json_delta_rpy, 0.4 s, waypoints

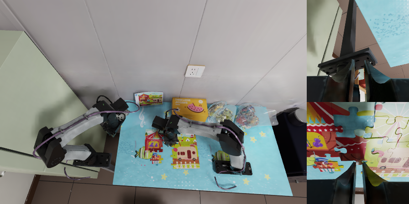R 104 -38 49, 0 0 -100, 8 -100 0, 10. L 127 283 116, 0 0 -100, -47 -88 0, 16. Camera -126 46 1001, 47 2 -88, 6 -100 1

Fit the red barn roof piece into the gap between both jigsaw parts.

{"right": {"position": {"x": 7.6, "y": 12.7, "z": -14.2}, "rotation": {"roll": 1.7, "pitch": -0.1, "yaw": -0.5}, "grip": 0.00}, "left": {"rotation": {"roll": 0.1, "pitch": 0.0, "yaw": 0.0}, "grip": 0.18}}
